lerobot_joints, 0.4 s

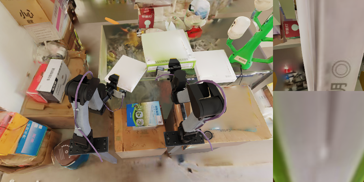R joints 6 91 20 65 7 -90, 400 -239 152, 100 -2 -9, 9 1 100, 47. L joints -19 122 24 82 14 94, 375 89 29, 81 -53 -26, -22 14 -96, 93. Camera -168 -7 896, 47 -2 -88, -8 -100 -2
{"right_j1.pos": 6.1, "right_j2.pos": 90.7, "right_j3.pos": 20.5, "right_j4.pos": 65.3, "right_j5.pos": 7.5, "right_j6.pos": -90.2, "right_grip.pos": 51, "left_j1.pos": -19.2, "left_j2.pos": 121.9, "left_j3.pos": 23.8, "left_j4.pos": 82.4, "left_j5.pos": 13.7, "left_j6.pos": 93.8, "left_grip.pos": 100}

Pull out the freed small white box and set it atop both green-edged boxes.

{"right_j1.pos": 6.1, "right_j2.pos": 90.4, "right_j3.pos": 20.3, "right_j4.pos": 68.4, "right_j5.pos": 7.5, "right_j6.pos": -90.2, "right_grip.pos": 4, "left_j1.pos": -20.8, "left_j2.pos": 125.6, "left_j3.pos": 27.4, "left_j4.pos": 82.0, "left_j5.pos": 12.4, "left_j6.pos": 93.2, "left_grip.pos": 100}
